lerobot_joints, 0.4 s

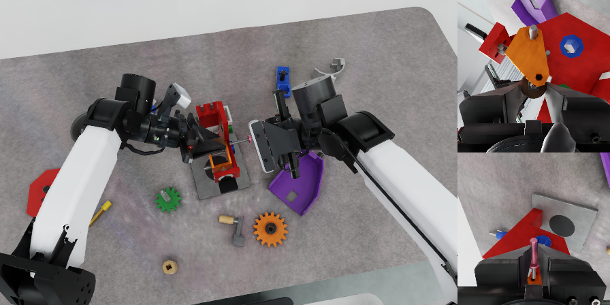R joints 17 102 88 -42 -17 -80, 420 -115 184, 42 44 -79, -86 -9 -51, 8. L joints -21 131 124 -61 61 33, 416 -19 196, -16 -89 -43, 86 10 -51, 27. Camera 162 1 748, 38 -6 -92, -16 -99 0
{"right_j1.pos": 17.3, "right_j2.pos": 102.2, "right_j3.pos": 88.3, "right_j4.pos": -42.5, "right_j5.pos": -16.7, "right_j6.pos": -79.8, "right_grip.pos": 8, "left_j1.pos": -20.9, "left_j2.pos": 130.9, "left_j3.pos": 123.6, "left_j4.pos": -60.8, "left_j5.pos": 61.4, "left_j6.pos": 32.6, "left_grip.pos": 30}

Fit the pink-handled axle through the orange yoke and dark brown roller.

{"right_j1.pos": 17.3, "right_j2.pos": 102.1, "right_j3.pos": 88.3, "right_j4.pos": -42.5, "right_j5.pos": -16.7, "right_j6.pos": -79.8, "right_grip.pos": 0, "left_j1.pos": -20.9, "left_j2.pos": 130.4, "left_j3.pos": 121.7, "left_j4.pos": -59.0, "left_j5.pos": 61.4, "left_j6.pos": 32.5, "left_grip.pos": 0}
